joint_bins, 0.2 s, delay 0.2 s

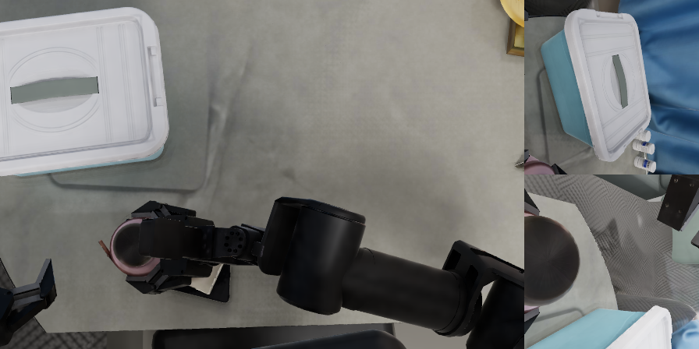R joints -18 -17 62 -122 -12 56 17, 253 186 135, 13 81 -57, 99 -16 0, 82. L joints 53 9 43 -160 22 49 -31, 260 329 229, 79 -21 -57, -27 -96 -2, 107. Camera 158 17 1092, 18 -2 -98, -12 -99 0

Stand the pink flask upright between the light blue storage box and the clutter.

125 133 124 116 125 147 128 99 128 128 128 128 128 128 128 255
